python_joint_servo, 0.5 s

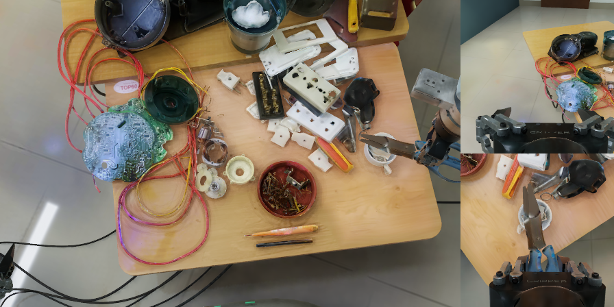R joints 55 58 -150 96 91 -12 -11, 384 -379 79, 0 -1 -100, 83 -56 1, 46. L joints 108 -78 -74 -135 -15 34 41, 300 347 249, 79 -18 -59, -25 -97 -4, 104. Camera 132 8 1073, 28 -4 -96, -14 -99 0
right.servo_j([0.965, 1.005, -2.617, 1.676, 1.582, -0.210, -0.198])
right.gripper.move(0.046)
left.servo_j([1.885, -1.359, -1.285, -2.361, -0.263, 0.588, 0.716])
left.gripper.move(0.104)

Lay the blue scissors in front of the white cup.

right.servo_j([0.989, 0.996, -2.593, 1.886, 1.369, -0.228, -0.070])
right.gripper.move(0.027)
